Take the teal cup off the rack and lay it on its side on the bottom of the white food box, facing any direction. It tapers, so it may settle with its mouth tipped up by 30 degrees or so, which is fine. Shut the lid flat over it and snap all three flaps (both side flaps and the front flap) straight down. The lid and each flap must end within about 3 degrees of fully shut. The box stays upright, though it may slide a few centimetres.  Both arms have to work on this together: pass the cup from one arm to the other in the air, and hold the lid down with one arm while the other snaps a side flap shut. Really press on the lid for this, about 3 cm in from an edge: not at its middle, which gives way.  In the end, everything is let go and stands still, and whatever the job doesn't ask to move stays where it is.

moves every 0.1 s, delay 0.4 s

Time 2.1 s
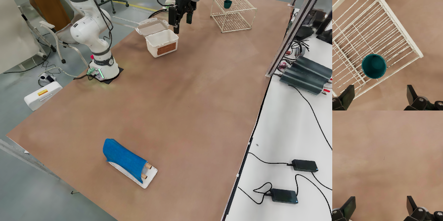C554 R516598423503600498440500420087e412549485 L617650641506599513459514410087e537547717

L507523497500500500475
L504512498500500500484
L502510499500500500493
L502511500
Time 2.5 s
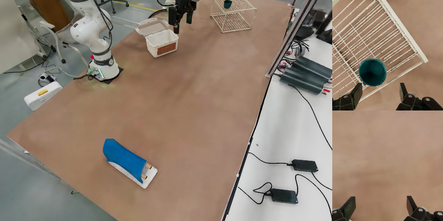C554 R516598423503600498440500420087e412549485 L619658641506599514459515410061e539547714

L502514501
L503512500
L502508500
L502507500
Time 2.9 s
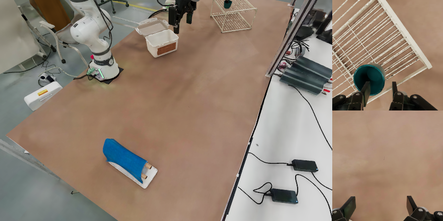C554 R516598423503600498440500420087e412549485 L620664641507599514459516410040e540548711

L502508500
L502509500
L501508499
L501504499
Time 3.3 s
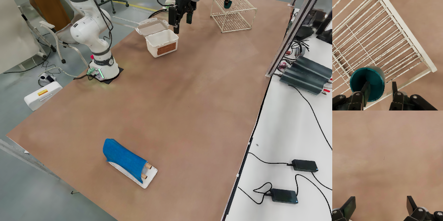C554 R516598423503600498440500420087e412549485 L621668642507599514459516410040e541549709

L501501499
hold
hold
L501500499499500501460
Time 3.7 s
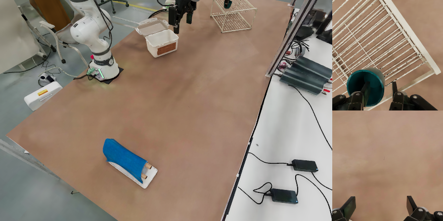C554 R516598423503600498440500420087e412549485 L621671642507599514459516410040e542549708

L501500499499500500460
L501501499500500500463
L500501500500500500472
L500501500500500500482
L500499500500500500491
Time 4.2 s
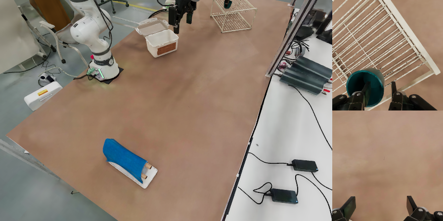C554 R516598423503600498440500420087e412549485 L621671642506599514459515410033e542549708

L500499500500500500493
L500499500500500500493
L500500500500500500493
hold
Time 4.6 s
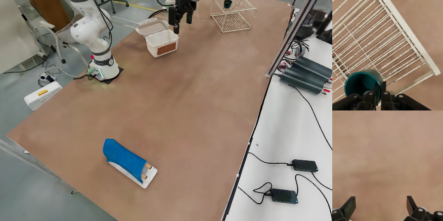C554 R516598423503600498440500420087e412549485 L621671642506599514459515410007e542549708

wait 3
L500487500
L500474500
L497457499
L494451498
L491450496
L491451495
L495473497
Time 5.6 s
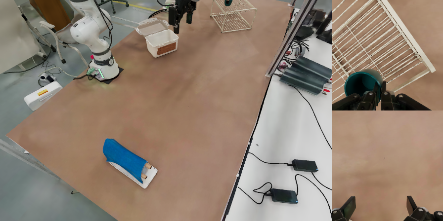C554 R516598423503600498440500420087e412549485 L621664641506599513459515410007e540548711

L499493500
L501507501
L501503499
hold
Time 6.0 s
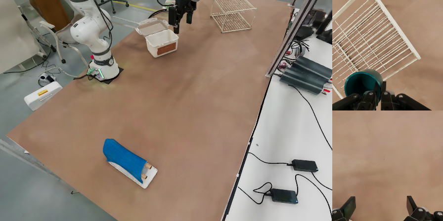C554 R516598423503600498440500420087e412549485 L618643640507599513459515410007e537547718

hold
hold
hold
L500500499501501499493e500500499
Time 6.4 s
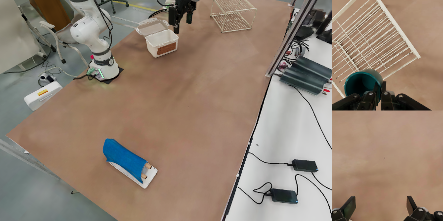C554 R516598423503600498440500420087e412549485 L618643640506599514459515410007e536547718

L498502496503504497493e500500496
L495506490506509495493e499501491
L492510483509513493493e499501485
L491512477511516490493e500502481
L489512472512520488493e499502479
L483512465512523487493e497503479
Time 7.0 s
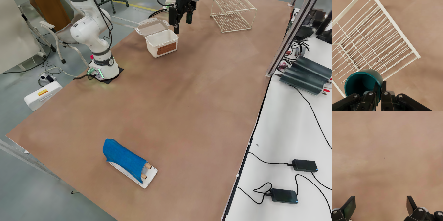C554 R516598423503600498440500420087e412549485 L617644639510598516455519413007e536547717

L478514459512526486493e497504477
L473515453511529485493e497505476
L464515447510531485493e497506476
L454515443509533486493e497506476
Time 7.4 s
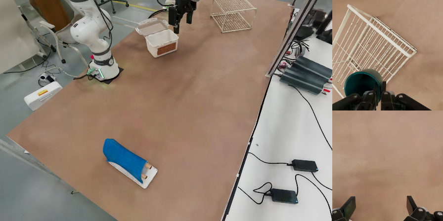C554 R516598423503600498440500420087e412549485 L612648628530591527438540433007e536548709

L445515440507535486493e498507477
L435516439505536488493e499507478
L424516442503536490493e499507480
L415513446501535491493e499508481
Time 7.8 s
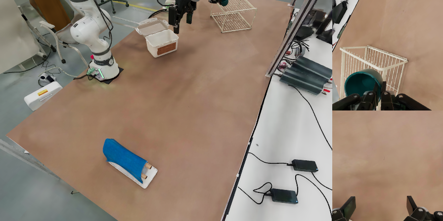C554 R516598423503600498440500420087e412549485 L597654607560577519427563474007e534550699

L408510452499535493493e499507484
L405507460497533495493e500506486
L406503469496531497493e501506488
L409499478496529497493e502506489
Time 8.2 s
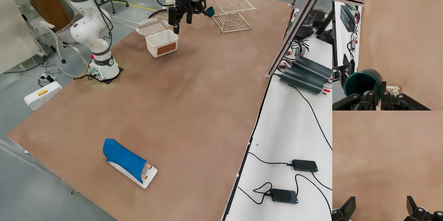C554 R516598423503600498440500420087e412549485 L566660581575565486437576517007e532553691

L415496486496525499493e502505491
L427494491496521500493e502504493
L441494495496517500493e502503494
L458496498497512500493e503503495
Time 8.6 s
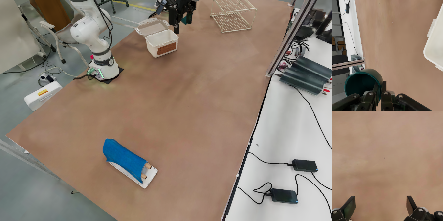C554 R516598423503600498440500420087e412549485 L524662565563558448459581541007e531555685

L477498500499507501493e503502497
L493499500e503501499
hold
hold
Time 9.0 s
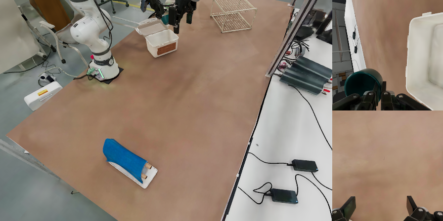C554 R516598423503600498440500420087e412549485 L494659562545553428473585546007e531557682

hold
hold
hold
hold
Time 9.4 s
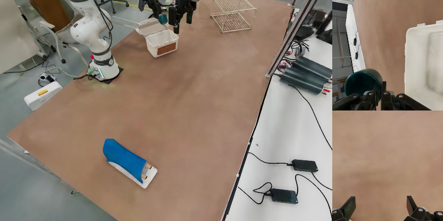C554 R516598423503600498440500420087e412549485 L490658562542553426474585546007e531557682

R503502507501500500500e499500501
R510506528504501499500e497499505
R518513558507502499500e494498510
R520518586510503499500e490496516
R517522606512505500500e486496521
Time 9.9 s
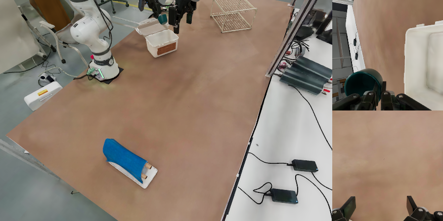C554 R516598423503600498440500420087e412549485 L490658562542553426474585546007e532557682

R508526618513506502500e484496523
R497530625513507505500e483497525
R485533627512509508500e481498526
R473536622510510511500e480499526
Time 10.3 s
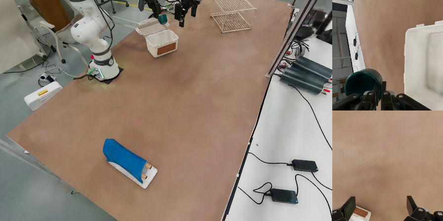C554 R523604452504599510438511423087e410548490 L490658562541553426474585547007e532557682

R463538610507511512500e480500525
R457539594504511513500e479502524
R456537576502510512500e481502522
R461533558501509510500e484503518
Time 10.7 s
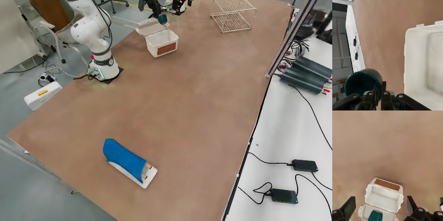C554 R520617506496596529428517433087e403547500 L490658562541553426474585547007e532557682

R471525538500508508500e488502513
R482514521500505505500e493502508
R495504507e497501503
hold
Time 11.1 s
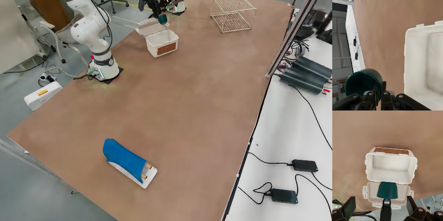C554 R500635548481591536415504447087e396548509 L490658562541553426474585547007e532557682

hold
hold
hold
R498508503
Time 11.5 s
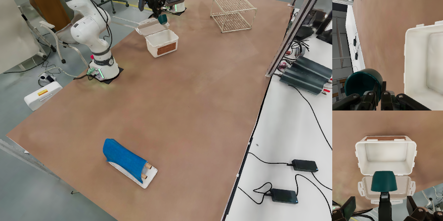C554 R495639553479590537413500451087e393548512 L490658562541553426474585547007e532557682

R496517507
R495526510
R496525510
R497521508
R499511504
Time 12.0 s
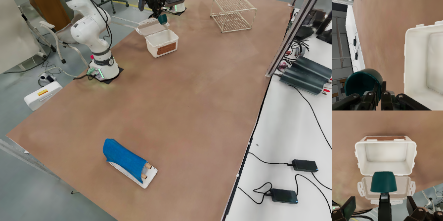C554 R495640554479590537413500451087e393548512 L490658562541553426474585547007e532557682

R499509504
R499509504
R499512505
R499510504
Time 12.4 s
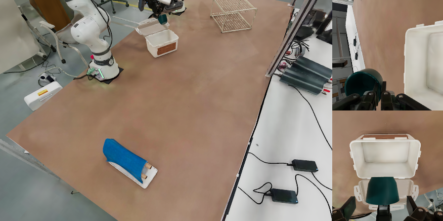C554 R493649557479590537413500451087e394548512 L490658562541553426474585547007e532557682

R500507503
R499507503
R499507503
R499508503
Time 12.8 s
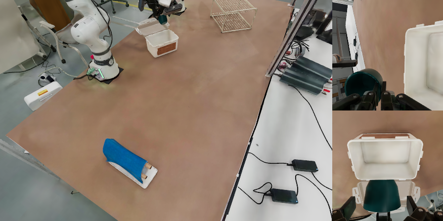C554 R492654559479590537413500451087e396548512 L490658562541553426474585547007e532557682

R500505502
R501503501
hold
hold
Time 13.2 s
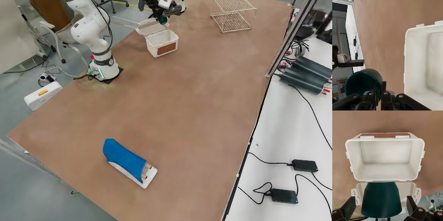C554 R491656560479590537413500451087e396548511 L490658562541553426474585547007e532557682

hold
R501500500500500500460
R500500500500500500460
R500500500500500500460
R500500500500500500460
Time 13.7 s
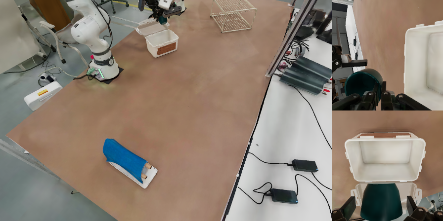C554 R491657560479590537413500451087e397548511 L490658562541553426474585547007e532557682

R500500501500500499460
R500500501500500499460
R500500501500500500460
hold
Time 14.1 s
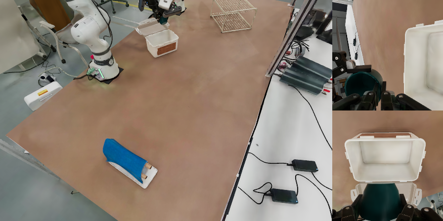C554 R491657560479590537413500451064e397548511 L490659562541554426474584547007e532557682

hold
hold
hold
hold
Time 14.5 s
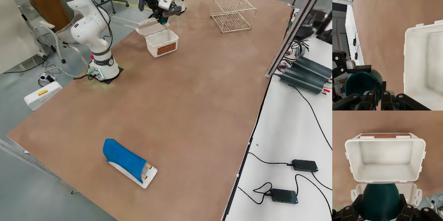C554 R491657560479591537413500451064e396548511 L490659562541554426474584547007e532557682

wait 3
L500499499499500500521
L500499499499500500521
L500500499500500500520
L502504503501499499511
L502504503
L501502501
hold
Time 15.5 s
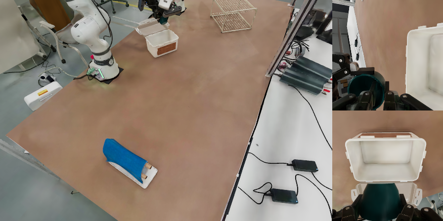C554 R491657560479590537413500451064e397548511 L489658561541553426474585546021e532557682

hold
hold
hold
hold
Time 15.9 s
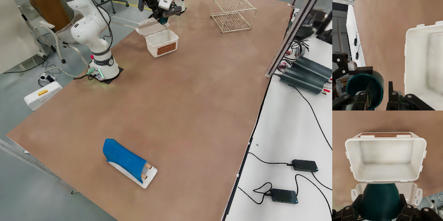C554 R491657560479590537413500451064e397548511 L490658562542553426474585546028e532557682

hold
L494493510
L488486520
L486484531498498503500
L488489534495497505500
L492496529496497505500
R500506500497500498490 L493503529494495507500
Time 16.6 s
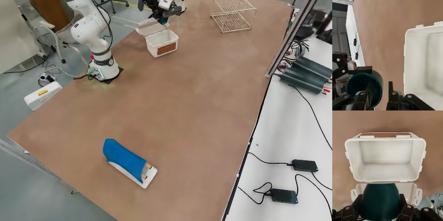C554 R491657560479590537413500451064e397548511 L488657564542553426474585546028e530556684

R499512500495500497490 L492507530491493511500
R499510501496500497490 L496507521494496506500
R499514501495501497490 L496505521494496506500
R500519501492501495490 L494506524491493511500
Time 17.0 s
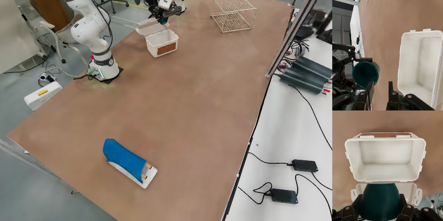C554 R491657560479591536413500450064e397548511 L483653576541551425466585539028e522550696

R499517503494500496490 L495507522494496506500
R499516503495500496490 L494505524493495505500
R501518499493500496490 L494506525492492511500
R500517501494500497490 L496507521495496506500e491499512
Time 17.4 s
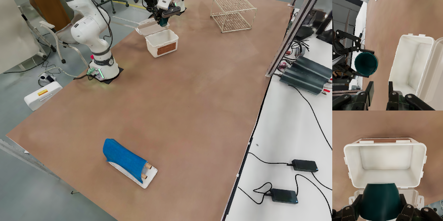C554 R491662560483594529413500451064e396549513 L480656585540549423451583527028e517549703

R499517504494501496490 L496504523493496505500
R502518500493501495490 L495506526491492511500
R499516502495500497490 L497507520494495506500
R499519503495500497490 L495506522494496506500
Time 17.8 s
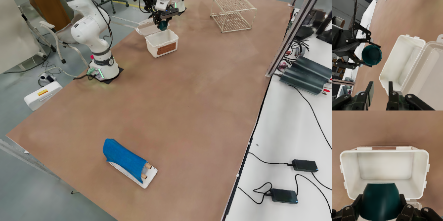C554 R490669561489597519413500451064e396549514 L476659596541546421440579515028e513549708

R502523500493500496490 L494508525492493511500e503501491
R500521503495500496490 L496507521494496506500
R500521503497500497490 L495505523493495505500e510502476
R502525499495500497490 L495509523492492511500
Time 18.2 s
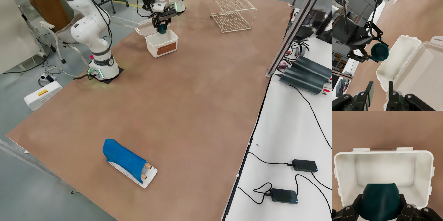C554 R490676561494599511413500451064e398549514 L474661605541542419431573502028e510548711

R500522503497500498490 L495507519495495507500
R501521503 L495510518494497505500
R503521499499500499490 L496515520492495508500
R498522504 L495517522493496506500
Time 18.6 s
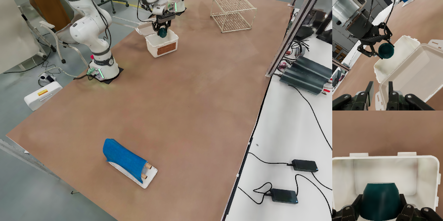C554 R490685561499600502413500451064e406549511 L471664614543539418423562489028e511549707

R500522502 L498522511496497504500
R503519500 L500527502497497503500
R498522504 L500533505498497502500
R499515502 L499521504
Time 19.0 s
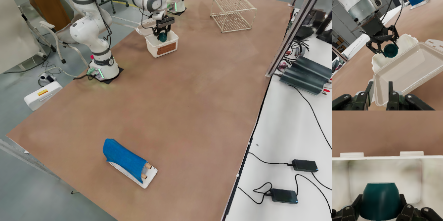C554 R489694562500600500412500452064e422552500 L468669624544536418417552478028e513553692

R502510500 L499512499
R500510502 L500511497
R498513503 L501517500
R499511502 L501515499
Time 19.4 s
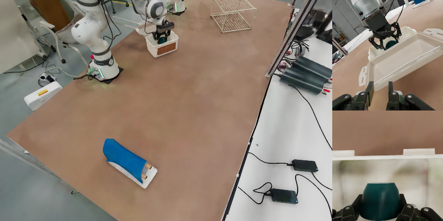C554 R489702562500600500412500452064e432555498 L468681627546535418416548473028e508562677

R501507501 L500509498
R499506502 L500507499
R499506502 L501506500
R499507502 L501506500
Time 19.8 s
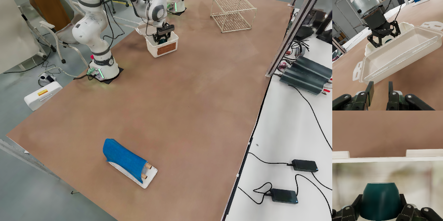C554 R490706561500600500412500452064e435557497 L468687626546535418416548473028e505567672

R499507502 L501507499
R499506502 L500507499
R499504502 L500504499
R499502502
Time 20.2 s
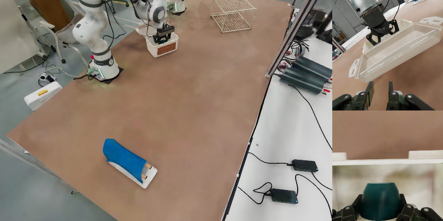C554 R490708561500600500412500452064e437558498 L468690626546534418416548473028e504570669

R499502501
R499502501
R499502501
R498501502
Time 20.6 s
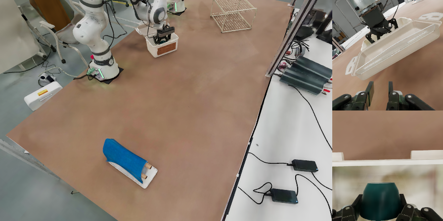C554 R490709561500600500412500452064e439559498 L468692626546534418416548473028e503572668

hold
hold
hold
hold
R500502500
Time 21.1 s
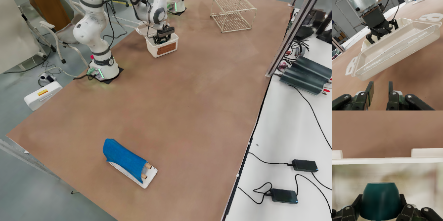C554 R490709562500600500413500452064e439560498 L468692626546534418416548473028e503572668

R500504500
R500505500
R500504500
R501504500
R501504501
R500500500
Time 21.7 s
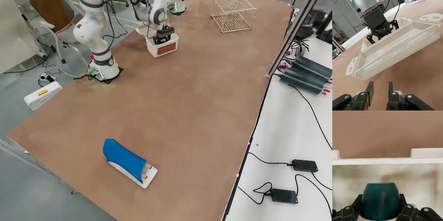C554 R489710562500600500413500452064e439560498 L468692626546534418416548473028e503571668

R500500500
hold
hold
hold
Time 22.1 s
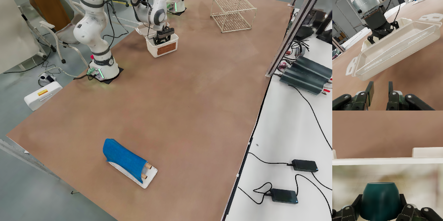C554 R490711562501600500413501452064e440560498 L468692626546534418416548473028e503571668

R499500501500500500518 L501502498500500500472
R499500501500500500517 L502505496500500500472
R500500500500500500517 L504509493500500500475
R500500500500500500512 L504513491500501501485
L504513490500501500494
L504512490
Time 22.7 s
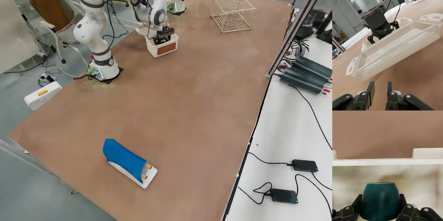C554 R490711562501600500413501452067e440560498 L469692625546534418416548473020e503572667

R500486500 L504510489
R500472500 L504509489
R500462497 L504506490
R497463498 L503505491
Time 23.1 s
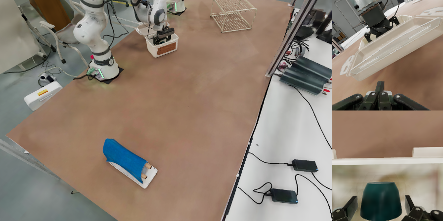C554 R490711562501600500413501452082e439560498 L471696622546534418416547473000e503574665

R497465499 L503504491
R499478498 L502503494
R499478497504500503500 L502503493
R500478497506500504500 L502502492
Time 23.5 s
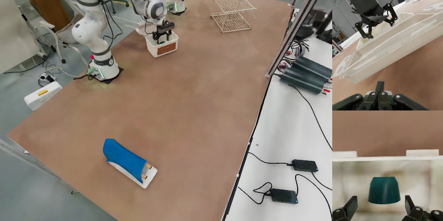C554 R490700562501600500412501452082e430555499 L473699618546534418416547473000e504575664

R502477495505499503500 L502502494
R497473502505499503500 L502501494
R497483503504500502500 L500500496
R503476496507500504500 L502501493
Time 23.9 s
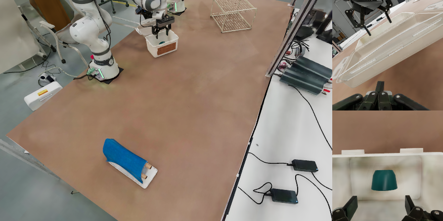C554 R490690562499600504412501452082e416550504 L474699616546534418416547473000e505575663

R500473497509500506500 L504502491
R502466497511500506500 L504501490
R500478498506500503500 L502501493
R498486500504499502500 L500500497
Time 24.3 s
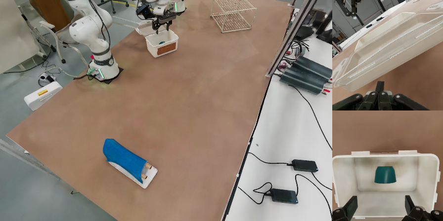C554 R490680561495599511412501452082e400549515 L475699614546534418416547473000e506575663

R499486499505500503500
R501482498505500503500
R501486498504500502500
R499490500503500501500
